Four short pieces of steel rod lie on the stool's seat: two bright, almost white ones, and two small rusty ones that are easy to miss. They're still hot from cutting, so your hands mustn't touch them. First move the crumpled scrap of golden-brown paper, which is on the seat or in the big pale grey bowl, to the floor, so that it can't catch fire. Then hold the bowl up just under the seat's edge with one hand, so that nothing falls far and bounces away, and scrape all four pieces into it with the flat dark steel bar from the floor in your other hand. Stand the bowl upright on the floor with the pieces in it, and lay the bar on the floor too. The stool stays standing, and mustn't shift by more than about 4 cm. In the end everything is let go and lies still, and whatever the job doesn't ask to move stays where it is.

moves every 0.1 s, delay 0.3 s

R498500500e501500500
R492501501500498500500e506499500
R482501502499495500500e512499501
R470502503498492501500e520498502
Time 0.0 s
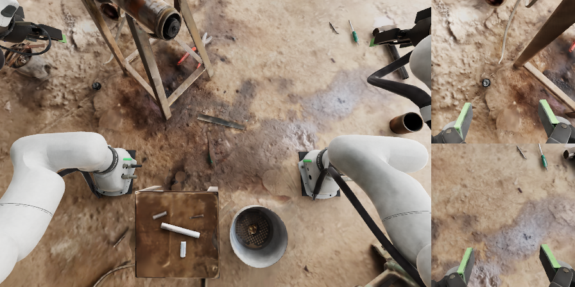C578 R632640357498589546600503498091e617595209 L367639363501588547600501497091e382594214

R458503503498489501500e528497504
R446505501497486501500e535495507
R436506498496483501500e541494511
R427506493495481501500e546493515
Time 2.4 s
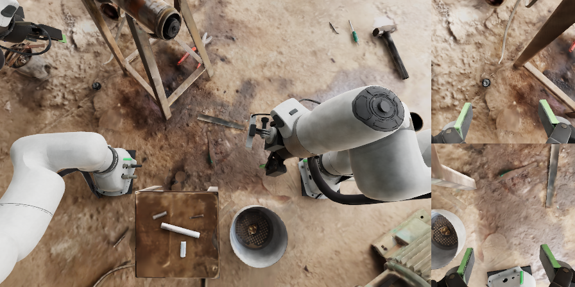C578 R535652268477597497512506599091e670586276 L367639363501588547600501497091e382594214

R520500441501483494500e478492528
R520499450501486495500e479492522
R518498459501489496500e482493516
R515498469501492496500e485494511
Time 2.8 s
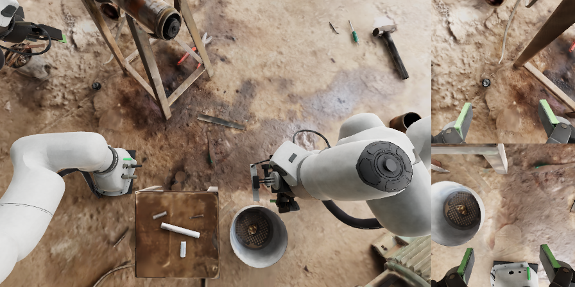C578 R540654243483598492485505599091e664585290 L367639363501588547600501497091e382594214

R511497480501495497500e489495506
R506496489500498497500e493496501
R503496495
R502496497
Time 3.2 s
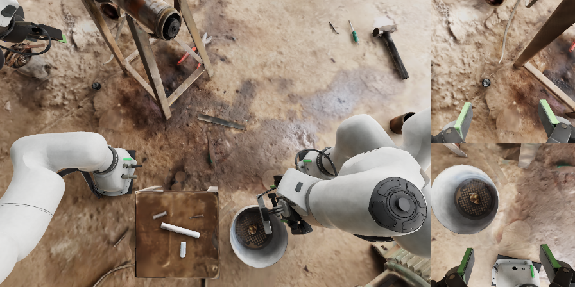C578 R545655233486599491474505596091e660584296 L367639363501588547600501497091e382594214

R502496497
R502496497
R501496498
R500497498
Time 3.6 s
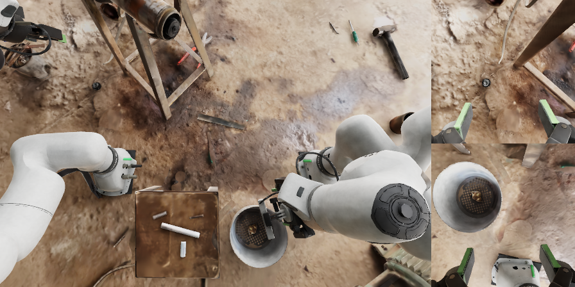C578 R546655232486599491473505596091e659583296 L367639363501588547600501497091e382594214

hold
hold
hold
hold
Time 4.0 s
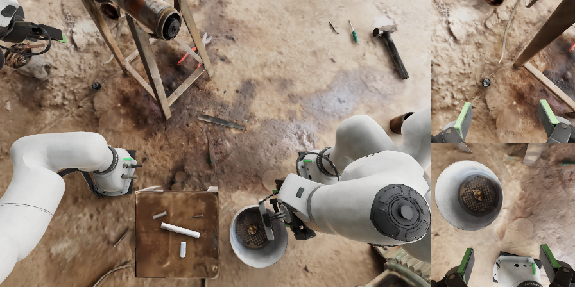C578 R546654231488599491474506596091e659583296 L367639363501588547600501497091e382594214

hold
hold
R499510494500501500471
R498520487500501501471
R497531479501500501474
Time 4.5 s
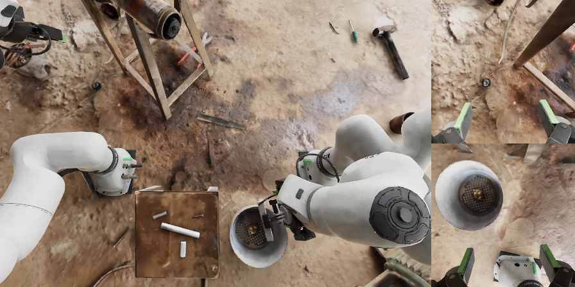C578 R546654231488599491474505596091e658582295 L367639363501588547600501497091e382594214

R494539474500500501485
R493542470500500501495
R493543469
R492542468500499502500
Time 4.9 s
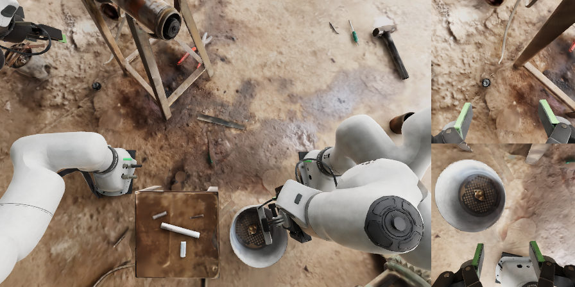C578 R546658228488599492475505597064e656581294 L367639363501588547600501497091e382594214

R492541468
R493541468
R494541468500500502500
R496541468
